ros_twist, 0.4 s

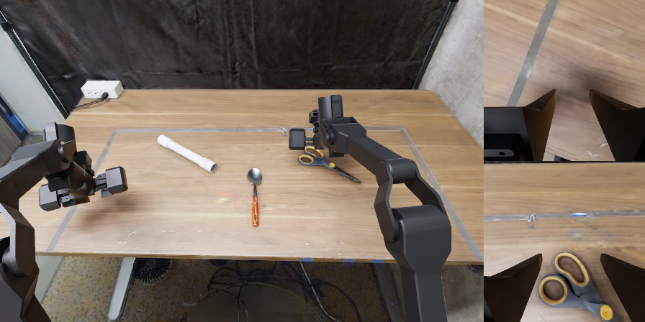R 641 -194 62, 71 -2 -70, -3 -100 0, 75. L 427 416 58, 31 12 -94, 34 -94 0, 43. Camera 23 19 632, 68 2 -73, 2 -100 -2

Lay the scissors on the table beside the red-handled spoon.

right_twist: {linear: {x: 0.001, y: -0.002, z: -0.054}, angular: {x: -0.02, y: 0.13, z: -0.01}}
right_gripper: {position: 0.075}
left_twist: {linear: {x: 0.000, y: 0.000, z: 0.000}, angular: {x: 0.00, y: 0.00, z: 0.00}}
left_gripper: {position: 0.044}
